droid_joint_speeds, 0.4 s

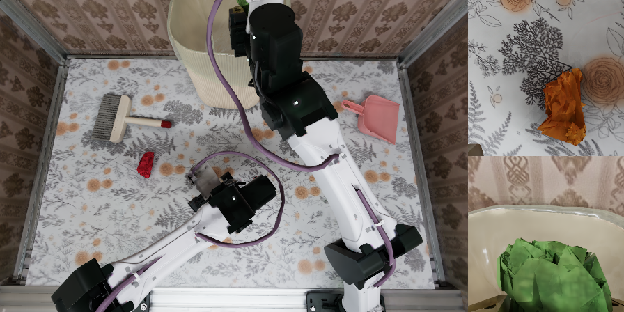R joints 28 130 137 -19 19 4, 600 -43 357, 96 16 -22, 17 -99 0, 39. L joints -53 118 91 -66 -30 -94, 294 51 74, 37 34 -87, 64 -77 -3, 70. Camera 214 -14 750, 25 0 -97, 1 -100 0

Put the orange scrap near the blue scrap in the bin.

[0.00, -0.01, -0.03, 0.02, 0.00, 0.00, 1.00, 0.07, 0.15, -0.21, 0.39, 0.01, 0.08, 0.27]
